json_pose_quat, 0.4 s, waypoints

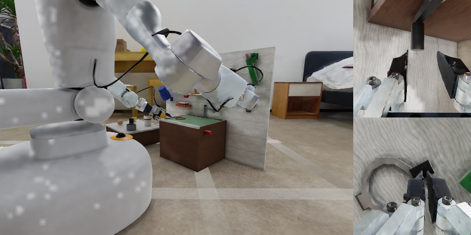R 665 -255 396, 91 42 -1, 21 -45 87, 3. L 548 219 197, 77 -43 -47, -55 -7 -83, 31. Camera -212 -768 448, 62 76 -18, 77 -63 0
{"right": {"position": [0.665, -0.255, 0.396], "rotation": [0.213, 0.522, 0.480, 0.672], "gripper": 0.003}, "left": {"position": [0.548, 0.219, 0.197], "rotation": [0.183, -0.551, 0.658, -0.480], "gripper": 0.031}}

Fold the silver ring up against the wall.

{"right": {"position": [0.644, -0.264, 0.396], "rotation": [0.211, 0.521, 0.480, 0.673]}, "left": {"position": [0.529, 0.240, 0.197], "rotation": [0.176, -0.556, 0.691, -0.427], "gripper": 0.037}}
